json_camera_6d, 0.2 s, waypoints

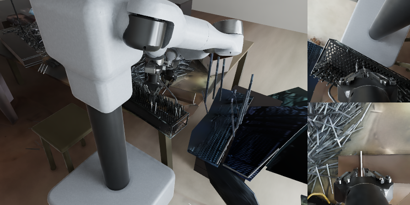R 70 -85 1327, -12 59 79, 89 42 -18, 15. L -9 4 1083, -6 81 58, -98 -17 13, 3. Camera 1324, 0 -78 -63
{"right": {"position": [0.070, -0.085, 1.327], "rotation": [0.436, -0.688, 0.580, 0.892, 0.416, -0.177], "gripper": 0.015}, "left": {"position": [-0.009, 0.004, 1.083], "rotation": [-0.210, 0.557, -0.803, -0.976, -0.174, 0.135], "gripper": 0.003}}

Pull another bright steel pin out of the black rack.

{"right": {"position": [0.077, -0.106, 1.296], "rotation": [0.411, -0.709, 0.573, 0.904, 0.398, -0.156], "gripper": 0.022}, "left": {"position": [-0.006, -0.023, 1.065], "rotation": [-0.207, 0.559, -0.803, -0.976, -0.171, 0.132], "gripper": 0.000}}
